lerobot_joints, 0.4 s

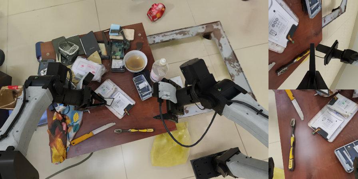R joints 18 81 57 -39 -39 -45, 271 -110 167, 14 71 -69, 96 -26 -7, 98. L joints -14 118 89 -64 57 -2, 333 80 137, -23 -81 -55, -7 -55 83, 6. Camera 146 12 768, 31 -9 -95, -25 -97 1
{"right_j1.pos": 18.3, "right_j2.pos": 80.8, "right_j3.pos": 56.9, "right_j4.pos": -38.9, "right_j5.pos": -39.1, "right_j6.pos": -45.3, "right_grip.pos": 99, "left_j1.pos": -14.3, "left_j2.pos": 117.7, "left_j3.pos": 89.3, "left_j4.pos": -64.1, "left_j5.pos": 56.8, "left_j6.pos": -2.0, "left_grip.pos": 6}

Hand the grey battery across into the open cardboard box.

{"right_j1.pos": 15.4, "right_j2.pos": 78.7, "right_j3.pos": 56.2, "right_j4.pos": -42.0, "right_j5.pos": -41.0, "right_j6.pos": -52.2, "right_grip.pos": 100, "left_j1.pos": -4.7, "left_j2.pos": 116.1, "left_j3.pos": 98.7, "left_j4.pos": -73.8, "left_j5.pos": 33.3, "left_j6.pos": 3.3, "left_grip.pos": 0}
